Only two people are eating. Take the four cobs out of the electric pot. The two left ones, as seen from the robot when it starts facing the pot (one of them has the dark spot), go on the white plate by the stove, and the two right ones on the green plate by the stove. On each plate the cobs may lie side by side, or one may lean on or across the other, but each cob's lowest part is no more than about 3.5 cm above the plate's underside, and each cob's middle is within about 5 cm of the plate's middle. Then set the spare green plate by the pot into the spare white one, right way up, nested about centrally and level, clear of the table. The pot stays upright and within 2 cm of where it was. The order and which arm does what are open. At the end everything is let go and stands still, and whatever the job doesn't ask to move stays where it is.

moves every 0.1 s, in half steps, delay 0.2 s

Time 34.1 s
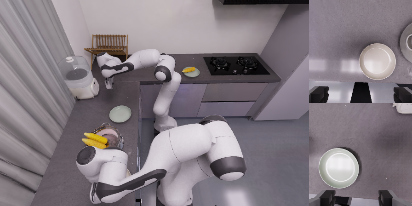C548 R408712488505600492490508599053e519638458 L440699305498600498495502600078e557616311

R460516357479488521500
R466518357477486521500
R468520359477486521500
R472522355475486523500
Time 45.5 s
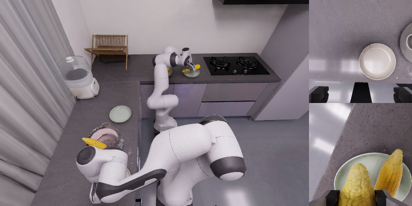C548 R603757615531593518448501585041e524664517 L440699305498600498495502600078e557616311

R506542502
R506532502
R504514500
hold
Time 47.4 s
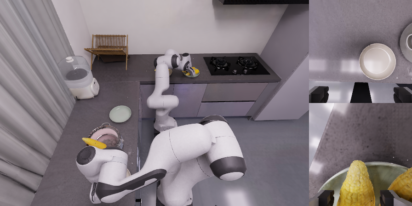C548 R604766616530593519447500585056e526669521 L440699305498600498495502600078e557616311

hold
hold
hold
hold
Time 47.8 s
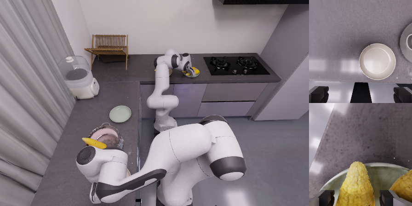C548 R604766616530593518447500585055e526668520 L440699305498600498495502600078e557616311

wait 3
R494480496
R486458492
R472426481
R465410475
R437402464498504500500
R415402458498508500500
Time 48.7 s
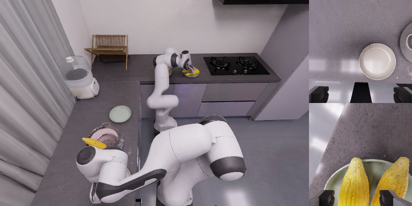C548 R598751613530594519448500585055e522659511 L440699305498600498495502600078e557616311

R375426451498512502500
R359448448498514502500
R349468446498514500500
R349470448500516500500
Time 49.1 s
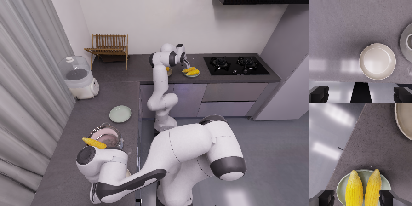C548 R576737606529594516454500589055e518648496 L440699305498600498495502600078e557616311

R351472446500516502500
R351472448498516502500
R349472448498516500500
R349472450498516500500
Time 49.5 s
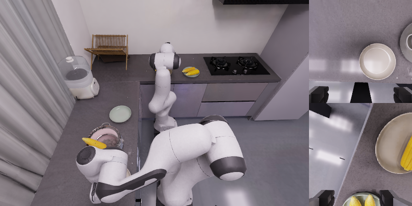C548 R544731596529595512465499594055e520641479 L440699305498600498495502600078e557616311

R351474450500516502500
R351474452500516502500
R351474448500516502500
R349474446498516502500
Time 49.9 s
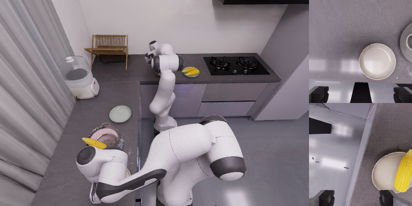C548 R511725586529595508476499597055e523640471 L440699305498600498495502600078e557616311

R356472440498514502500
R358472436498514502500
R360476426498512502500
R364478422498512502500
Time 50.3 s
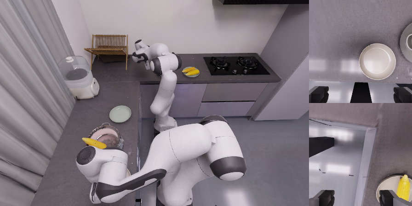C548 R479719574528596504487500599055e520639469 L440699305498600498495502600078e557616311

R368482415500510502500
R372484411500508502500
R379486399500506504500
R385486393500506504500
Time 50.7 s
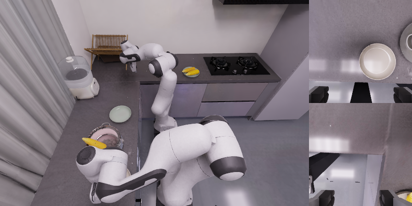C548 R447714553526597502494500600055e515639468 L440699305498600498495502600078e557616311

R393488385
R399490379500502502500
R407494372498502504500
R413498368498502506500
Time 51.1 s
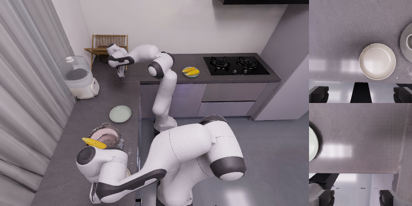C548 R426712532524597501495500600055e512639465 L440699305498600498495502600078e557616311

R426502364498500508500
R430504360496500512500
R444508354494500514500
R452510353494500516500
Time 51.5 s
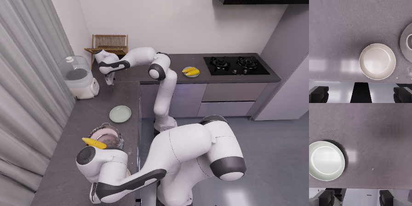C548 R407712498516599498495503600055e511639462 L440699305498600498495502600078e557616311

R462514349496500518500
R466518349493500520500
R476520347491500522500
R482520347491498524500
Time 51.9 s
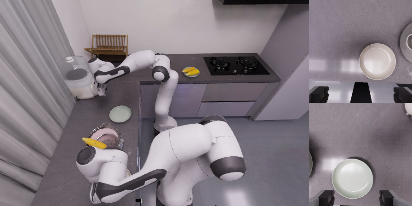C548 R399714470505600494494506600055e513639459 L440699305498600498495502600078e557616311

R490524348491498524500
R496526348489500526500
R500528350489500526500
R504528350489498528500
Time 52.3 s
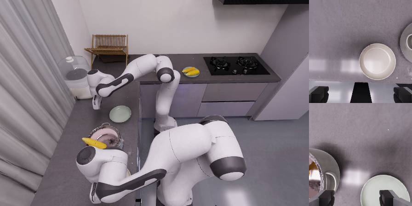C548 R395719433486598485490513599055e517639455 L440699305498600498495502600078e557616311

R504528352489498526500
R502528358489500526500
R499524382491500520500
R499520400492498518500
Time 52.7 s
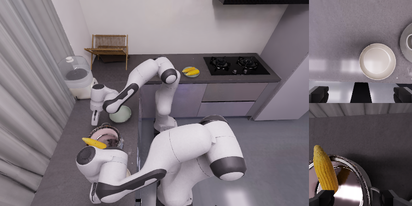C548 R396723405470593478486518597055e516639452 L440699305498600498495502600078e557616311

R498514430496500514500
R499512444496500512500
R501506474
R500502494
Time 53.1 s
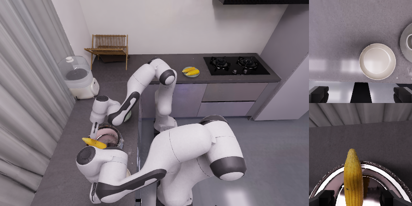C548 R395726388461588474483521596055e511639450 L440699305498600498495502600078e557616311

R500500504
hold
hold
R492520494502500496509
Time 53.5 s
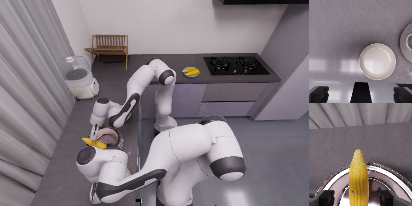C548 R395727387460588473483522596055e508640449 L440699305498600498495502600078e557616311

R480540487502498494509
R468558481502498494506
R466558481502500496500
R476548483
R482538484
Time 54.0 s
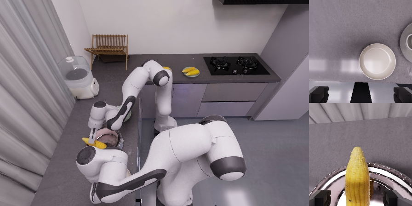C548 R391737384464590474483521596063e500641448 L440699305498600498495502600078e557616311

R486530490
R488528492
R492514496
R498504498
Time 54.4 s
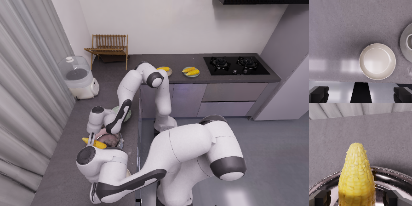C548 R388744382464590475484521596063e492644447 L440699305498600498495502600078e557616311

hold
hold
hold
hold
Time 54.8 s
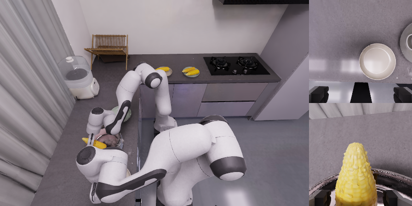C548 R387745381464590475483521596063e490644446 L440699305498600498495502600078e557616311

R502500500500500500460
R500500500500500500460
R500500500500500500460
R500500500500500500460
R500500500500500500460
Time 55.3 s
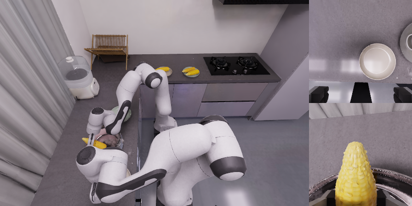C548 R387745381464590475483521596040e490644446 L440699305498600498495502600078e557616311

R500500500500500500460
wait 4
R504474500498500494490
R508448502498500490490
R514408504498498484490
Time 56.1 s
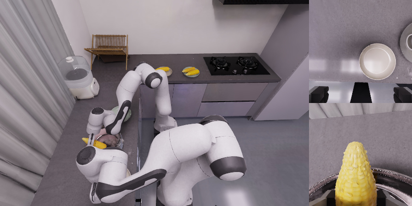C548 R388742382466591474484521596040e494643447 L440699305498600498495502600078e557616311

R518394506501498480490
R521392533501500476490
R520394559503500476490
R517426600505500480490
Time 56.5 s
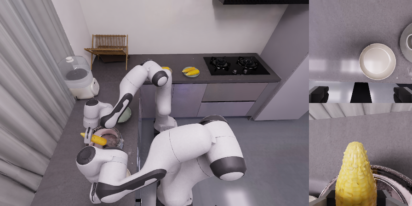C548 R391724384478594475487523597040e503641449 L440699305498600498495502600078e557616311

R515454620506500484490
R512486636508502488490
R512494636510502488490
R514494636510500490490
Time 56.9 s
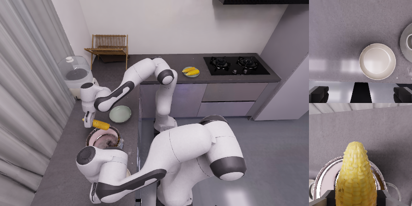C548 R395713413490598481492519598040e513639452 L440699305498600498495502600078e557616311

R512494636510500490490
R514492638508500492490
R518494637510500490490
R524494637508500490490 L501504528502494500500
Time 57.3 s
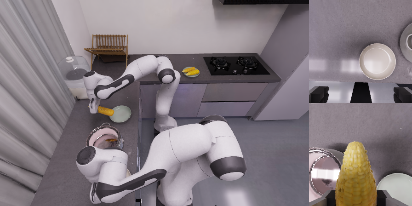C548 R398712442497599488493512599040e517639455 L440699305498600498495502600078e557616311

R526496637508500490490 L505506554504488502500
R533494635508500490490 L506512590506484504500
R539496633508500490490 L507512600506480506500
R545496629508500490490 L509516618508476504500
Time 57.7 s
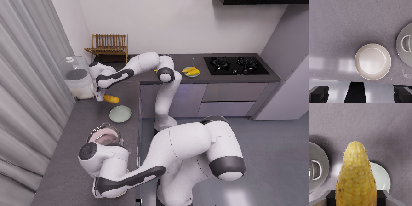C548 R404711468504600493495507600040e519638457 L441700315497600500488499599078e558616311

R549498629506500490490 L511516630508474504500
R555498625506500490490 L508518636510474504500
R559498624504500490490 L507520634510474506500
R567500622504500488490 L507518632510474506500
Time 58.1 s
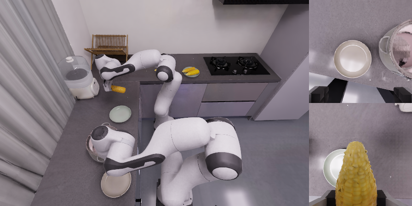C548 R416712499512599498496502600040e521639459 L443704345492599506467492594078e557616312

R571502618504500488490 L507516632508472504500
R575504614502498490490 L507516634508472504500
R579504612502498490490 L505518634508474504500
R589504608502500488490 L507524632510474504500
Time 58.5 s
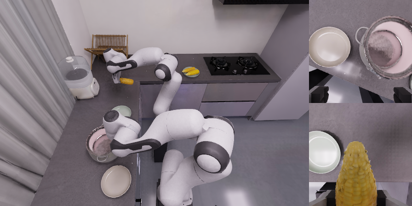C548 R430712521519598500496501600040e522639461 L445706369487599510451485586078e551614315

R591506604502498488490 L507526628510474504500
R591508600500498486490 L503534622508476504500
R593510602500498484490 L503538620506478506500
R595512599500496482490 L501546614506478504500
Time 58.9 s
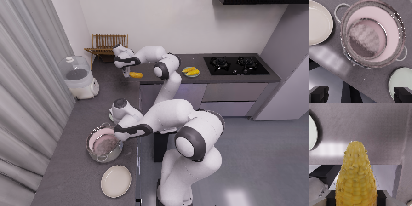C548 R452715545529596501496500600040e522639464 L447713399481597514436477573078e534611323

R598512597500496482490 L502550596504482504500
R557506555500498490490 L498532564504488502500
R557506555502496488490 L499520546504492502500
R529502531502496492490 L503526544502492502500
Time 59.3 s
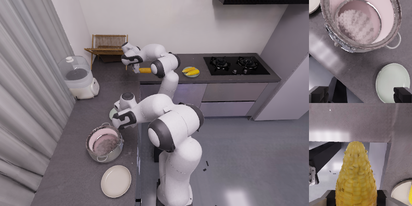C548 R469717561537593501495501600040e520639467 L448720415478596515428474565078e516612326

R566510560500498486490 L506546574504486504500
R572510566500496486490 L498566590506484504500
R586512576502496482490 L501576598504484504500
R563510556502496486490 L502572590504484504500
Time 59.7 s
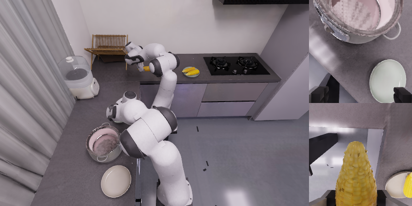C548 R481719571546589503493500600040e517639470 L449729428476596516424471558078e493618327

R543506539500496488490 L496568580504486504500
R517502520500498494490 L500570574504488504500
R506498510 L502568572504488504500
R498496502 L499548556504490504500
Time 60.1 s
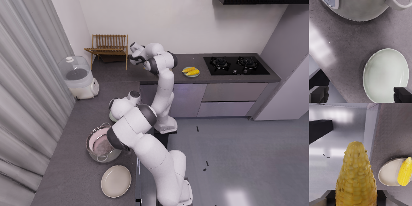C548 R492721580552585504491500600040e514640474 L450744445473595516419469549078e478630341

R498496500 L499536542502494504500
L497518520
L498506508
hold
